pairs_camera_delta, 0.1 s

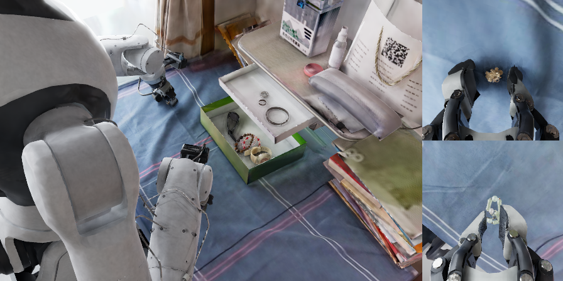R -39 159 999, 6 31 95, 98 14 -11, 17. L -145 -139 1301, 20 41 89, 78 49 -40, 41. Camera 920, 1 -64 -77

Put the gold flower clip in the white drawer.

R: position x=+0 y=+0 z=+0 rotation rx=+0.1 ry=+0.0 rz=+0.1 grip=-17 | L: position x=+0 y=+4 z=+0 rotation rx=-0.5 ry=+0.0 rz=+0.0 grip=-41
